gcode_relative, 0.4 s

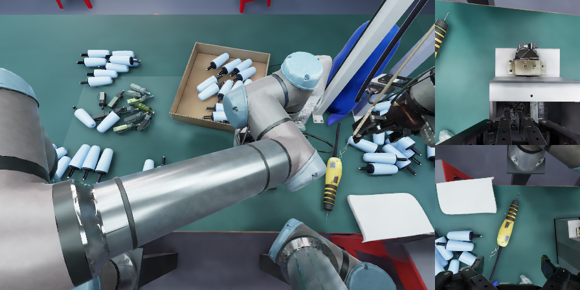R 340 -390 261, 0 1 -100, 0 100 1, 87. L 390 -154 141, 0 0 -100, -9 100 0, 12. Camera 86 0 757, 43 1 -90, 1 -100 -1

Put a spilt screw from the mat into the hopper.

T1 G91 G1 X0.0 Y0.0 Z0.0 A0.0 B0.0 C0.0 S87.1
T2 G91 G1 X-25.7 Y30.8 Z37.8 A0.1 B0.1 C2.7 S12.9
